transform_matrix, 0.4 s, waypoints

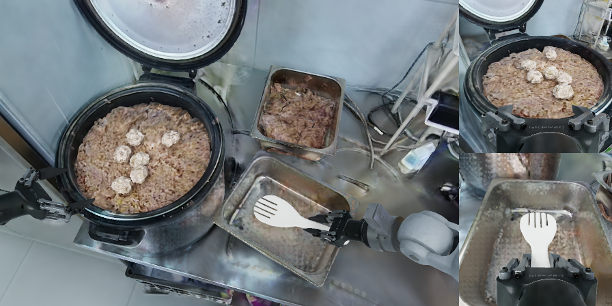R 389 -185 83, 37 59 -72, 85 -53 0, 32. L 417 347 297, 58 -58 -57, -70 -71 1, 102. Camera 95 34 951, 51 -1 -86, -2 -100 0
right matrix: 0.378 0.850 0.366 0.389 0.611 -0.526 0.592 -0.185 0.696 0.000 -0.718 0.083; gripper: 0.032
left matrix: 0.406 -0.704 0.582 0.417 -0.397 -0.710 -0.581 0.347 0.823 0.005 -0.568 0.297; gripper: 0.102

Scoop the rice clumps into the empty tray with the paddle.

right matrix: 0.384 0.850 0.360 0.383 0.617 -0.526 0.584 -0.190 0.687 -0.002 -0.727 0.072; gripper: 0.044
left matrix: 0.407 -0.706 0.580 0.417 -0.399 -0.709 -0.582 0.346 0.822 0.005 -0.570 0.288
